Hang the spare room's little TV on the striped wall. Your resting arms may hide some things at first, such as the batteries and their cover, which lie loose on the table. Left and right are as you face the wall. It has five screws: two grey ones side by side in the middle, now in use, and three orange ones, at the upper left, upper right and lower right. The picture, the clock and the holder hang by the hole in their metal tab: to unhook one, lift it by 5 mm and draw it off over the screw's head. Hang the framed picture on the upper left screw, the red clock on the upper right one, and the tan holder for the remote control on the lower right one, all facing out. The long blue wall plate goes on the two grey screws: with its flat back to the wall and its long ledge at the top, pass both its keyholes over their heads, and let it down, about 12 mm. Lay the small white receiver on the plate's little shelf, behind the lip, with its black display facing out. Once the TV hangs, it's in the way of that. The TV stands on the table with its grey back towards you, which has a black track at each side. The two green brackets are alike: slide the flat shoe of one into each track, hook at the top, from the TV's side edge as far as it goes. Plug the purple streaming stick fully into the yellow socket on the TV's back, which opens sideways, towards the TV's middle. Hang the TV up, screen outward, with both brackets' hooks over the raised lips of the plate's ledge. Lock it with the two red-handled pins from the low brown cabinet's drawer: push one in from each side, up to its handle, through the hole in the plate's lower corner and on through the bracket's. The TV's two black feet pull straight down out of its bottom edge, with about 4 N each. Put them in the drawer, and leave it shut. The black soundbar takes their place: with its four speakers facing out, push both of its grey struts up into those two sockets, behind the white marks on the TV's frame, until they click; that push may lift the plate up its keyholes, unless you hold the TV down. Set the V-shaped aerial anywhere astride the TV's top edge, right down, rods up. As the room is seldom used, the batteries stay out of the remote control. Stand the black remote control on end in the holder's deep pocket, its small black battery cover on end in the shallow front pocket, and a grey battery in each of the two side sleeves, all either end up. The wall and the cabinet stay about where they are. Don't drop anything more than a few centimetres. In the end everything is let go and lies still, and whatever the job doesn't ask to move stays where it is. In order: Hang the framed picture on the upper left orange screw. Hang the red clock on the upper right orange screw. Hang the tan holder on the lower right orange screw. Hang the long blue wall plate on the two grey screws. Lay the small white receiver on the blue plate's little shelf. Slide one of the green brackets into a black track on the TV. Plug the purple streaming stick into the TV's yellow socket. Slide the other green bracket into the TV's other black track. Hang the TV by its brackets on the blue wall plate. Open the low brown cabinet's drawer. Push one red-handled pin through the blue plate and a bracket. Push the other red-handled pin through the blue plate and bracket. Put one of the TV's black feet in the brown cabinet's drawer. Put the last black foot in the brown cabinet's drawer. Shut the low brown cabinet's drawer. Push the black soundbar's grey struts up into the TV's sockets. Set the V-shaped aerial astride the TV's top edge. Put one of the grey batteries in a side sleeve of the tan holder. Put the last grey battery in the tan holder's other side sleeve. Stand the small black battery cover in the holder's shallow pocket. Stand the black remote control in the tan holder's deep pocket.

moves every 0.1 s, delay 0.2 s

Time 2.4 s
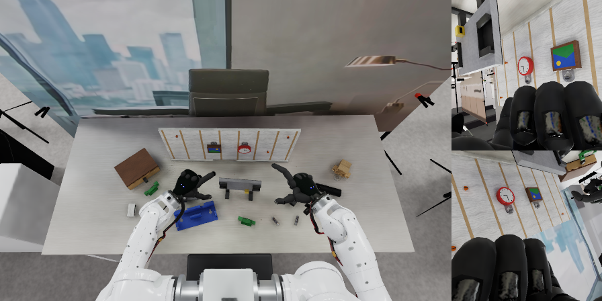C563 R550739336414550505503515401097e609722221 L479764349571569515526455585072e409742238

L502499513514503513500
L503499512514504513500
L503499512513504512500
L502499512513503512500
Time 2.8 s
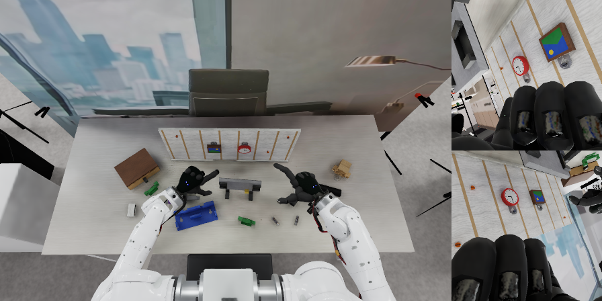C563 R551739336415552505503515401097e610721221 L480764354558577527540445574072e408741243

L502499512514503512500
L502499512514503513500
L502499512513503513500
L503499512513504512500
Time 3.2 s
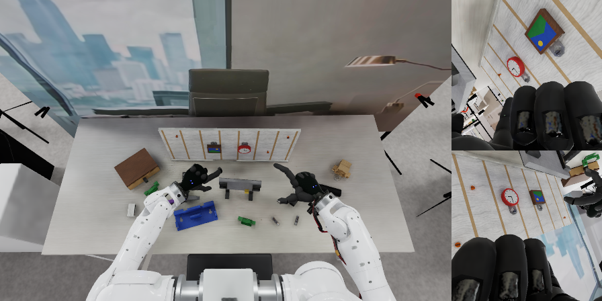C563 R551739336415552505503515401097e610721221 L481764359544580540553441560072e406740248

L503499513514504512500
L502500513514503513500
L502499512513503513500
L503499512513503513500
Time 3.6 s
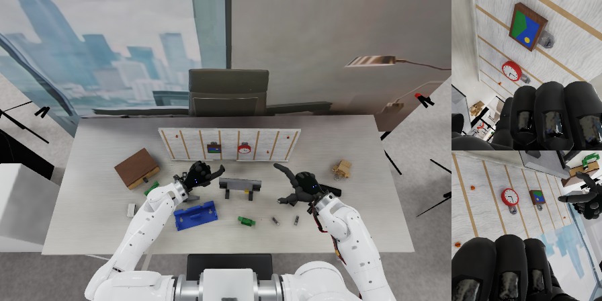C563 R551739336415552505503515401097e610721221 L482764364531578555567441545072e405739253

L502499512514503513500
L503499512514504512500
L502500512513504512500
L502500512513503513500
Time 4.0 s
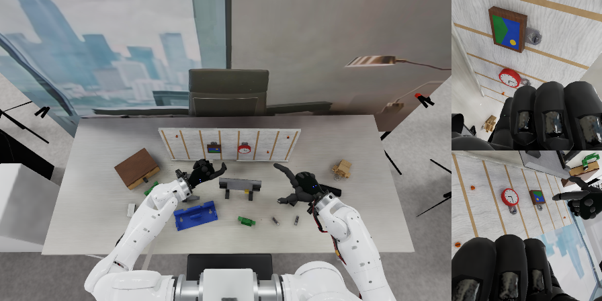C563 R551739336415552505503515401097e610721221 L483764369520570568580448530072e405738258

L502499512513503513500
L502499512513503512500
L502500513514503513500
L502500512514503513500
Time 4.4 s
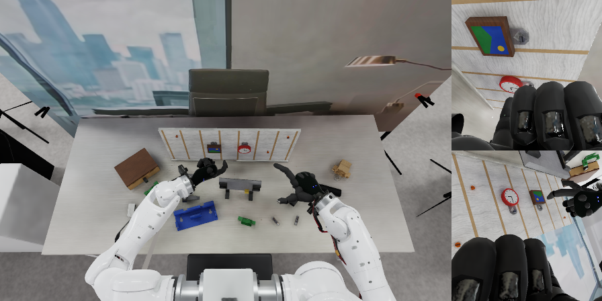C563 R551739336415552505503515401097e610721221 L484763374511558580590459517072e405737263

L503499512513503512500
L503499512513503512500
L504499512513503512500
L503500511512503511500
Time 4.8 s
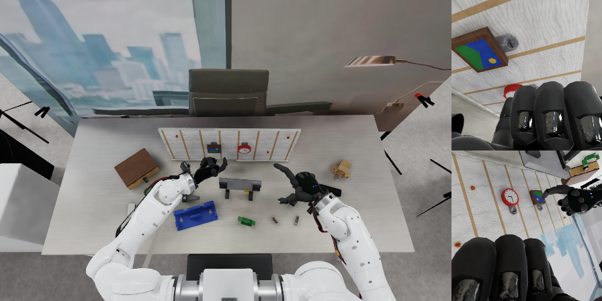C563 R551739336415552505503515401097e610721221 L484764378505544589596473508072e405735267

L503500508508502507500
L502500507506502506500e495490513
L502499507507502507500e493487515
L500499507509502509500
